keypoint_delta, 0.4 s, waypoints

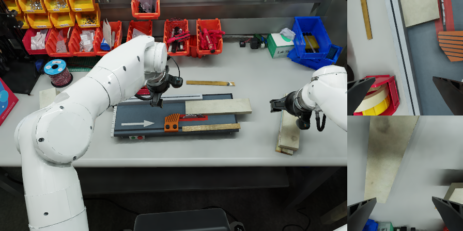R 357 758 556, 0 89 46, -100 2 -3, 80. L -73 745 624, 6 94 35, -18 35 -92, 81. Camera 874, -3 82 57, 100 4 0

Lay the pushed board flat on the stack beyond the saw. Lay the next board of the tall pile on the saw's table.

R463499518445498535459499444 L385489480453498505519506493
